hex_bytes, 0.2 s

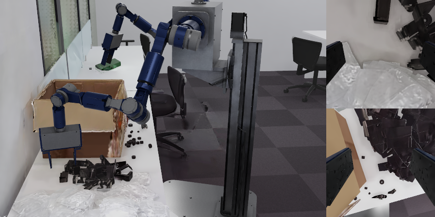R -322 499 2137, -33 94 0, 26 9 96, 65. L -405 740 1387, -9 96 25, 95 1 30, 86. Base. Camera 867, 0 34 94, 100 0 0

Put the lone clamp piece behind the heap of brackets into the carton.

8008008008008008003CA8008008008008008000008317BB7C0
